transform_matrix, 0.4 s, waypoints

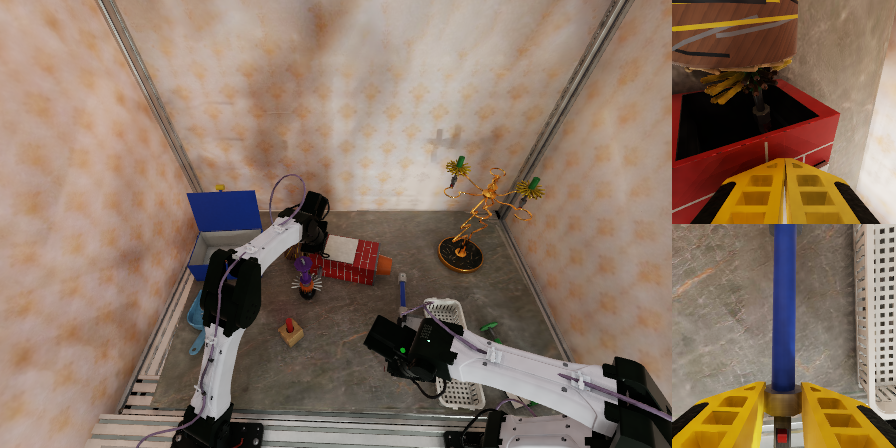R 150 -118 115, 29 -4 -96, -14 -99 0, 22. L 518 104 100, 46 -16 -87, 86 -15 49, 0. Camera -86 24 823, 69 3 -72, 4 -100 -1
right matrix: 0.948 -0.139 0.288 0.150 -0.133 -0.990 -0.038 -0.118 0.290 -0.002 -0.957 0.115; gripper: 0.022
left matrix: 0.210 0.860 0.465 0.518 0.975 -0.153 -0.158 0.104 -0.065 0.487 -0.871 0.100; gripper: 0.000

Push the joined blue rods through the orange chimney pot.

right matrix: 0.840 -0.325 0.436 0.144 -0.279 -0.946 -0.167 -0.090 0.466 0.018 -0.885 0.105; gripper: 0.008
left matrix: 0.218 0.896 0.387 0.505 0.974 -0.175 -0.145 0.103 -0.062 0.408 -0.911 0.074
